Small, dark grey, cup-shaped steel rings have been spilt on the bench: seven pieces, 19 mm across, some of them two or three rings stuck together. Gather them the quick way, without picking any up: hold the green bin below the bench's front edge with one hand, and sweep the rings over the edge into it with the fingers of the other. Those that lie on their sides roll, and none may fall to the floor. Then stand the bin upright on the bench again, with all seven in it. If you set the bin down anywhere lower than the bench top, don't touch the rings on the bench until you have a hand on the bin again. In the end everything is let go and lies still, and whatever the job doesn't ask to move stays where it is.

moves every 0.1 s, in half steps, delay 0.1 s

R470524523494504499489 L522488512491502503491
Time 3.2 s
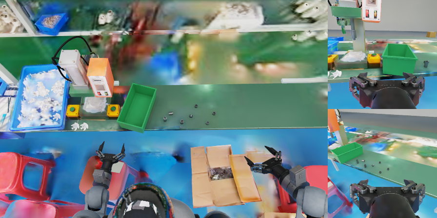C564 R595750324465557574590499543103e597725183 L433793351511530595599499489104e424768188

R438548546488510496489 L544476526483506503491
R408556556487506496480e552462539 L561452536485508504485e453542573
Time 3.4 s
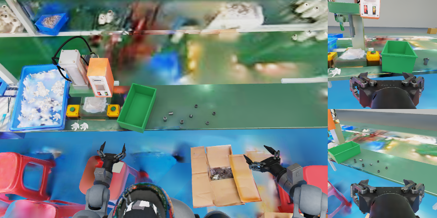C564 R594753328469560574592499539098e599725185 L435793352511536593599499488100e423769191

R406552555488506498486e572422553 L557452538485506504489e447546589
R413562550484506497479 L561458536483508505485
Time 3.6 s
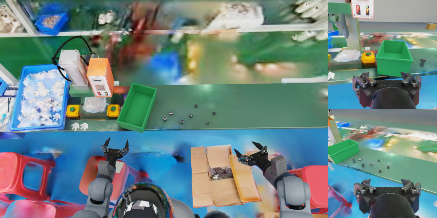C564 R585758334472562573594500535087e604721190 L441790355512542590599500487091e417773199

R413564548485506495486 L560458540485508504490
R414560553485508495480e580456629 L558476540480510511486e263434747
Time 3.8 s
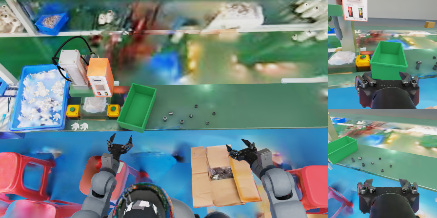C564 R577764340476567571595501532076e612715198 L446785359514546588599497485083e404775212

R412560552484508497486e576448654 L560480544478510513491e339432751
R414560553487506496480 L550486553478508513488e409436730
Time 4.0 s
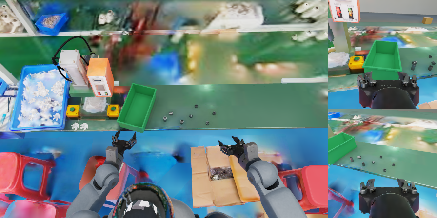C564 R569770346479570568596501528065e620710212 L453783362517552584598497482075e385770233

R419562551487506496486 L544486562482508511492e462446694
R422560554485508495480 L542490564487506508490
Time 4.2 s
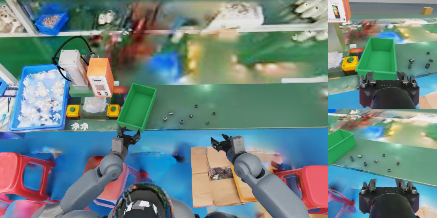C564 R560776351482574565597502525053e626705231 L459783367517560578598499479069e377765255

R426560557485510493486 L541498561487506506493
R426560557487510494480 L543502562485506506491e514452622
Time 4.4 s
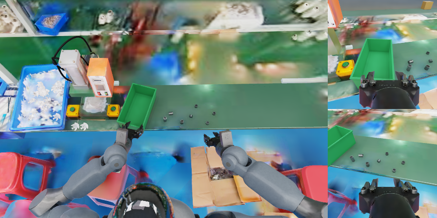C564 R552782357485577561598502521042e627698252 L463782373518564575597500477063e377761269

R426562555487510496486 L538502565485504506493e517444618
R427560559487510496480 L538500565485504506491
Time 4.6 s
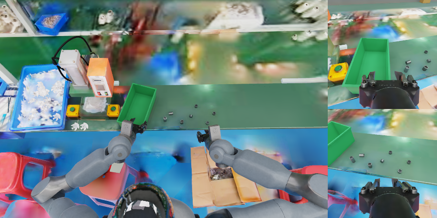C564 R544788362489581558599501517031e623693273 L468783378519569570597500474058e379756281

R427556563487510494486 L538502563485504506494
R459534542492506497491 L520500540493500503500
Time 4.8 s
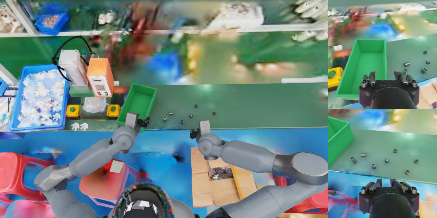C564 R537794367492584554599501514020e616692289 L473783384519573566596499473053e381752291

R489510518 L501500518
R507500505 L496504501e497492504
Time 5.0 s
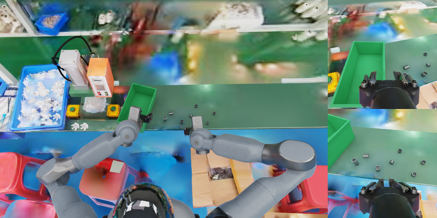C564 R533797371494585552599500512015e611692297 L475782387519574565596500473051e383749296

L498504502e495492503
L498502502
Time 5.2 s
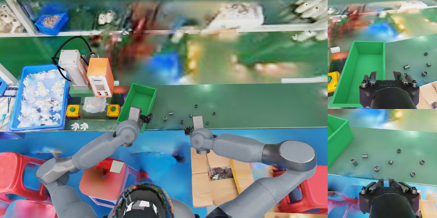C564 R533797371494585552599500512015e611692297 L474783387518574565596500473051e383748296

hold
hold
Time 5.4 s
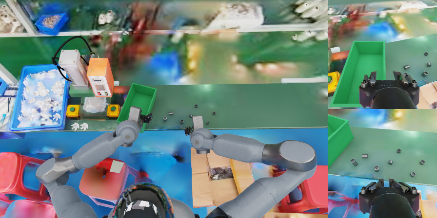C564 R533797371494585552599500512015e611692297 L474783387518574565596500473051e383748296

hold
L503524521500502500491
L510548540500502500491
L508564548498502502485e512484524
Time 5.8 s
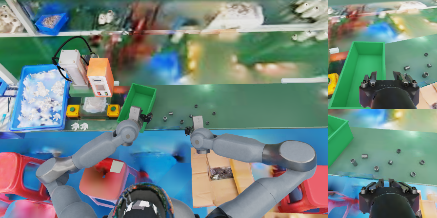C564 R534797371494585552599500512015e611692297 L475785390519574565596500472047e383748297

L511566544498502502490e509476530
L501544543500500502486
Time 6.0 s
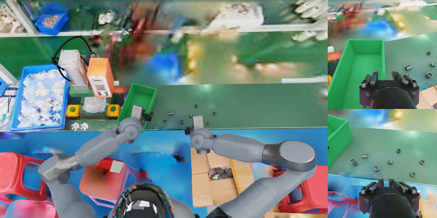C564 R534797371494585552599500512015e611692297 L477792394520574564596499471038e385747299

L503532529500500502490
L504514515500500500467e504484515
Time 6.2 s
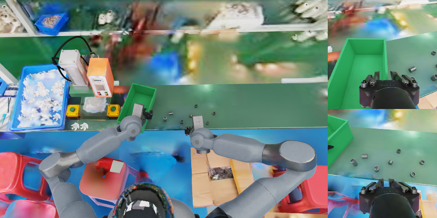C564 R534797371494585552599500512015e611692297 L477796398520574564596500471031e386745301

L501506504500500500472e498482512
L498498502500500500483
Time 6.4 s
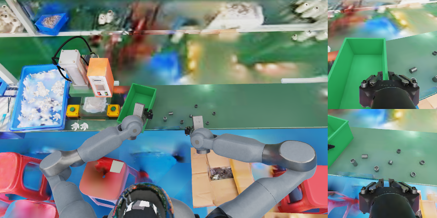C564 R534797371494585552599500512015e611692297 L478797399520574564596500471012e386744302

L500504498498500500494
L501504496498500500494
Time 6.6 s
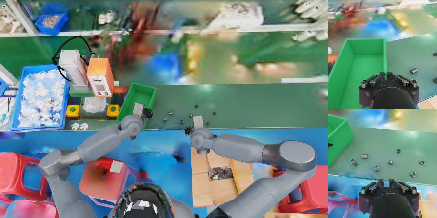C564 R534797371494585552599500512015e611692297 L477797400520574564596500471007e386743303

L501504496500500500494
L501490496
L501476496
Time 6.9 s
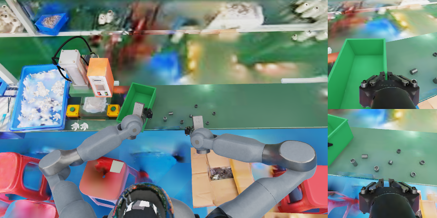C564 R534797371494585552599500512015e611692297 L477797400520574564596500471007e386743303

L502450498e490458521
L501430504e488442526
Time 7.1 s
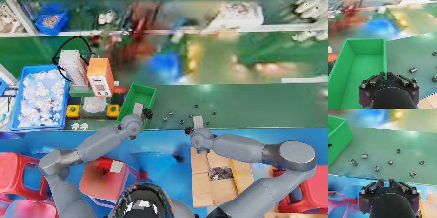C564 R534797371494585552599500512015e611692297 L477795398520575563596499471007e385741303

L501444508
L501478504
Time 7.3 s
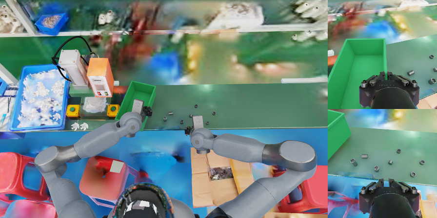C564 R534797371494585552599500512015e611692297 L477788399520575564596500471007e384736306

hold
hold
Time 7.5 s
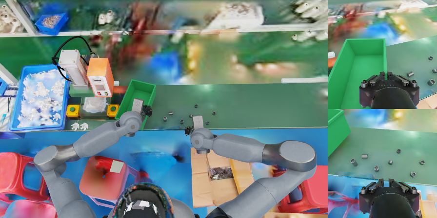C564 R534797371494585552599500512015e611692297 L477787399520574564596500471007e384735306

hold
L503492456500522500494
L504486412500544500494
